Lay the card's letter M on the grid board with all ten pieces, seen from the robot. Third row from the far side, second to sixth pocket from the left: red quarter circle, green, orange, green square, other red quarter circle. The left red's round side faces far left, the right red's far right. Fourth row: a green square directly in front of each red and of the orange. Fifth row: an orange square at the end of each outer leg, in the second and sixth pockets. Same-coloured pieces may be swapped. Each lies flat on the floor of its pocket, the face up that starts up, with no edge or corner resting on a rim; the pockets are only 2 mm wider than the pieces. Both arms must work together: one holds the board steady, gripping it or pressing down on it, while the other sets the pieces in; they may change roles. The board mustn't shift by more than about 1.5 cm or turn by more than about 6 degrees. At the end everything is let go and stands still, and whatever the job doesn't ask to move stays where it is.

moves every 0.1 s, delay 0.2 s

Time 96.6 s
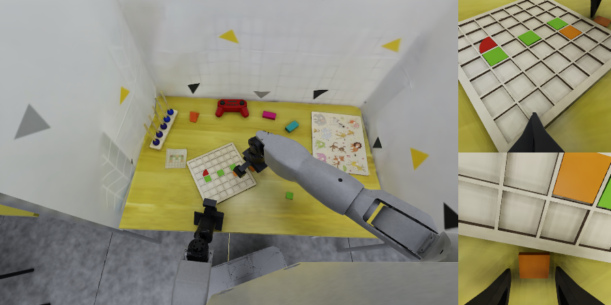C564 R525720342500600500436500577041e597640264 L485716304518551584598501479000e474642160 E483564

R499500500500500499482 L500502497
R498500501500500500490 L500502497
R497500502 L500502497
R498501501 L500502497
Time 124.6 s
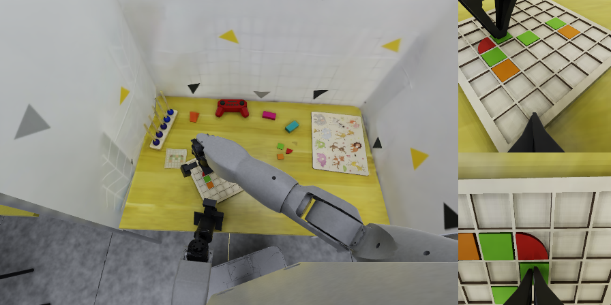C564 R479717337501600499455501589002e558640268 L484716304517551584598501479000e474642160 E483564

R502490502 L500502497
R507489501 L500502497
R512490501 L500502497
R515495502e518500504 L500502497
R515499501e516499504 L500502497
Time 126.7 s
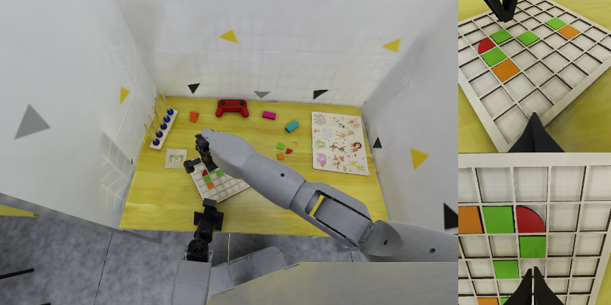C564 R482712339500600501455499589016e565640270 L484716304517551584598501479000e474642160 E483564

R539499512500506500522 L500502497
R533501509499505499510 L500502497
R531500508499504499500 L500502497
R532498509500504500500 L500502497
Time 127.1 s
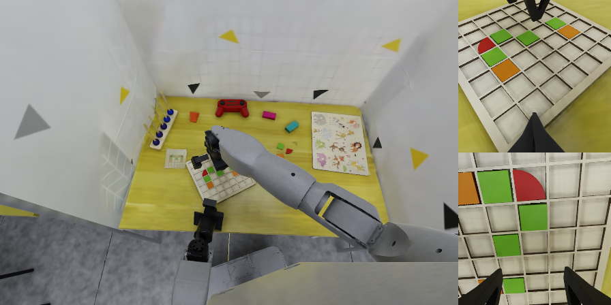C564 R494712343500600501462499592057e570640269 L484716304517551584598501479000e474642160 E483564

R529497508500504500500 L500502497
R535500510500504499500e526496503 L500502497
R539500512500505500500e528495504 L500502497
R537499512500504499500 L500502497
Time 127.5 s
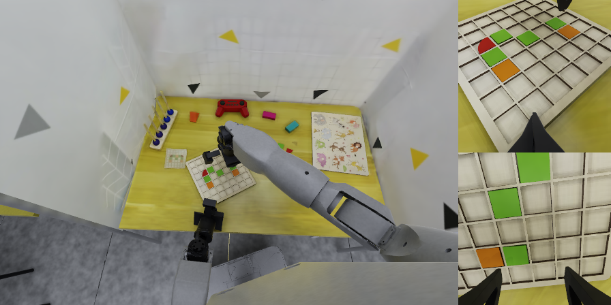C564 R503711346500600500466500594057e578640269 L484716304517551584598501479000e474642160 E483564

R536499511500504499500 L500502497
R535499510500504500500 L500502497
R532498509500504500500 L500502497
R534500508500504500500 L500502497
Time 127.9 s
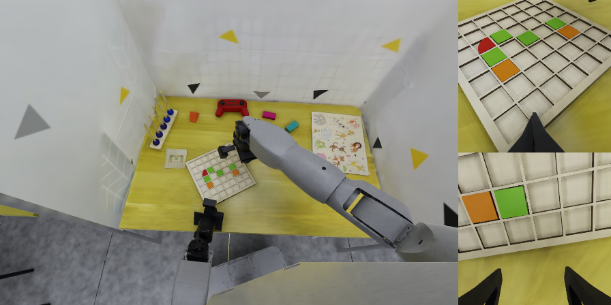C564 R516711350500600500472500596057e587639270 L484716304517551584598501479000e474642160 E483564

R537500510500504500500 L500502497
R534500509500504499500 L500502497
R535501509500504499500 L500502497
R536501509500504500500 L500502497
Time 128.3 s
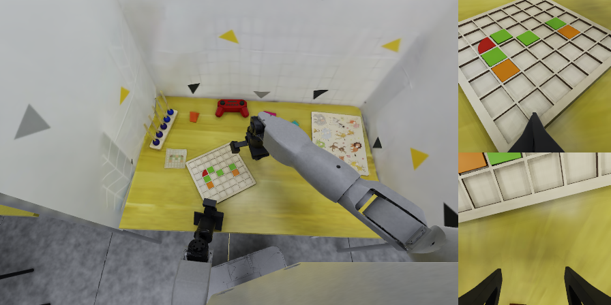C564 R529711354501600500477500597057e594638269 L484716304517551584598501479000e474642160 E483564

R533501507500503500500e521493500 L500502497
R532503505500504499500e519494500 L500502497
R528503506500504499500 L500502497
R523504503500503500500 L500502497
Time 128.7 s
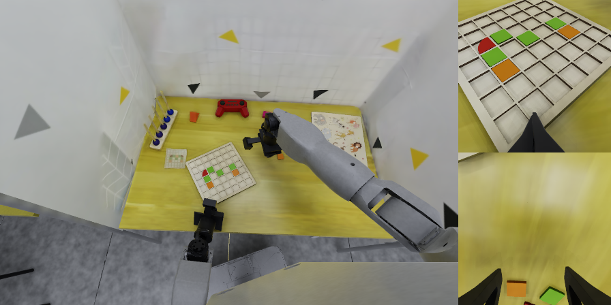C564 R541711357500600500482500598057e600637269 L484716304517551584598501479000e474642160 E483564

R518504501 L500502497
R512503500500501500500 L500502497
R510503498 L500502497
R509503498 L500502497
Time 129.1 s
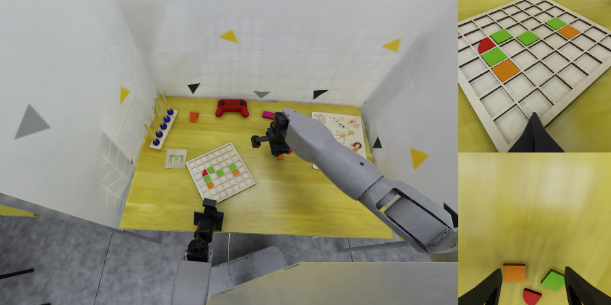C564 R546713358500600500485500599057e603637268 L484716304517551584598501479000e474642160 E483564

R509504496 L500502497
R508504496499501500500 L500502497
R506502498 L500502497
R506502499 L500502497
